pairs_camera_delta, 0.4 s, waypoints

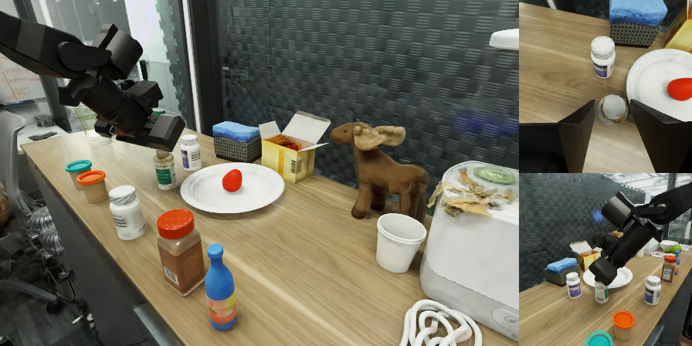R -208 -56 588, 29 43 86, 90 19 -40, 42. Camera 308, -1 -90 -45

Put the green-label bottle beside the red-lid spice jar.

position x=+1 y=+2 z=+3 rotation rx=+0.0 ry=-0.1 rz=+0.1 grip=-28
